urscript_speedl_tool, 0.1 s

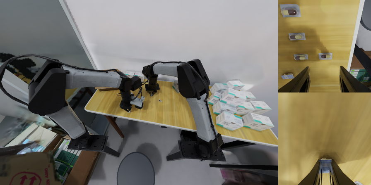R 81 540 444, 0 100 -2, 100 0 6, 15. L -88 504 304, -1 100 -1, -20 -1 -98, 47. Camera 553, -3 76 65, 100 4 0

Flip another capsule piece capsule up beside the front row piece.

speedl(in_tool([-0.019, 0.006, -0.130, 0.07, 0.01, 0.06]), a=5) # right
rq_move(248) # right
speedl(in_tool([0.000, 0.000, 0.000, 0.00, 0.00, 0.00]), a=5) # left
rq_move(131) # left
